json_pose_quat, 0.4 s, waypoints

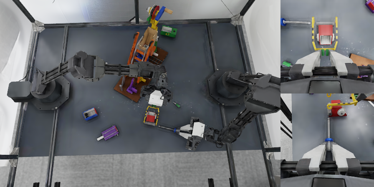R -219 -190 20, 23 84 -49, 96 -27 -1, 9. L -89 -74 56, -48 15 -86, 24 97 3, 18. Camera -319 -13 968, 30 1 -95, -2 -100 -1
{"right": {"position": [-0.219, -0.190, 0.020], "rotation": [0.307, -0.689, -0.521, -0.400], "gripper": 0.009}, "left": {"position": [-0.089, -0.074, 0.056], "rotation": [0.258, -0.114, -0.958, -0.049], "gripper": 0.018}}

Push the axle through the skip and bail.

{"right": {"gripper": 0.000}, "left": {"position": [-0.090, -0.073, 0.046], "rotation": [0.257, -0.107, -0.959, -0.058], "gripper": 0.000}}
